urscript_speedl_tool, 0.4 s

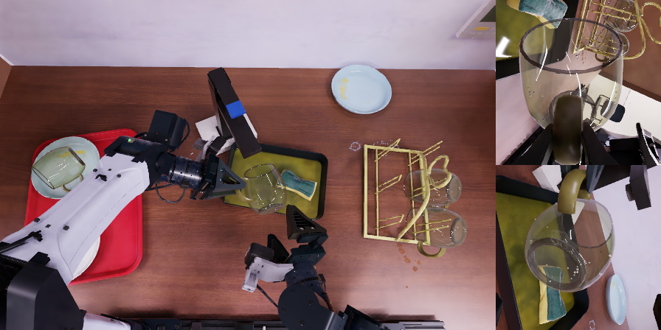R 67 534 76, -23 38 89, 30 -85 44, 95. L -22 546 161, 89 44 -13, 46 -88 13, 17. Camera 707, 0 93 36, 100 0 0

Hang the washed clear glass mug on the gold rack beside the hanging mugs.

speedl(in_tool([0.001, 0.000, 0.001, 0.01, 0.00, 0.00]), a=5) # right
rq_move(0) # right
speedl(in_tool([0.018, -0.002, 0.010, -0.11, -0.15, -0.32]), a=5) # left
rq_move(255) # left
